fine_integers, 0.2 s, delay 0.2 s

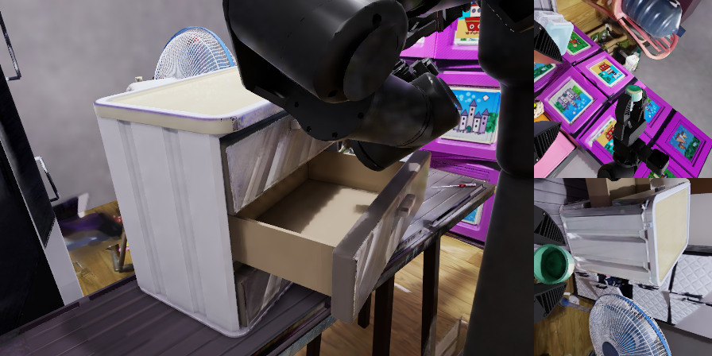R 409 -137 367, 22 88 -41, 97 -18 14, 38. L 251 27 318, 54 -84 -6, -63 -45 63, 61. Camera -162 733 457, 72 -57 -40, -64 -77 -7
40867,-13717,36677,-16493,-15091,-12020,3805,25134,2740,31787,17274,-2750,11029,6054

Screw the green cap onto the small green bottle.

40333,-13253,37078,-15903,-14935,-12400,2722,26453,800,32909,17347,-3120,10523,5984
